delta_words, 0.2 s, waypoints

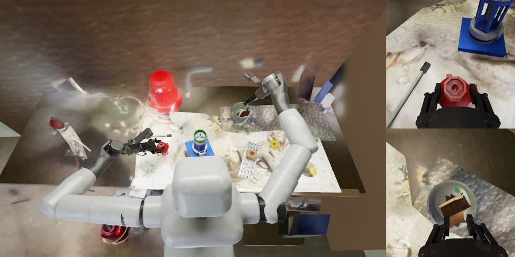R 312 954 755, -20 93 31, 85 0 53, 29. L -191 1046 523, 74 57 37, 45 -1 -89, 50. Camera 1135, -1 86 52, 100 1 0

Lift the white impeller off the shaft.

R right 0 open 1 L up 20 near 1 tipaway 0
